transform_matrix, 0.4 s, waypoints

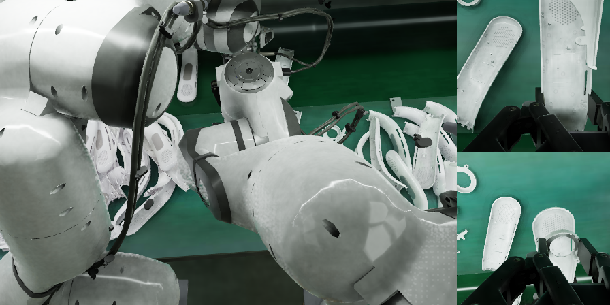R 344 1 159, 22 0 -97, 3 100 1, 40. L 454 10 107, -32 -3 -95, -11 99 1, 48. Camera -96 11 939, 47 3 -88, 2 -100 -2
right matrix: -0.974 0.031 0.225 0.344 0.033 0.999 0.003 0.001 -0.224 0.011 -0.974 0.159; gripper: 0.040
left matrix: -0.941 -0.114 -0.319 0.454 -0.111 0.993 -0.030 0.010 0.320 0.007 -0.947 0.107; gripper: 0.048

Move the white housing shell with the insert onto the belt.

right matrix: -0.973 0.032 0.229 0.346 0.033 0.999 -0.001 -0.002 -0.229 0.007 -0.973 0.146; gripper: 0.000
left matrix: -0.941 -0.116 -0.318 0.453 -0.113 0.993 -0.028 0.011 0.319 0.010 -0.948 0.106; gripper: 0.008
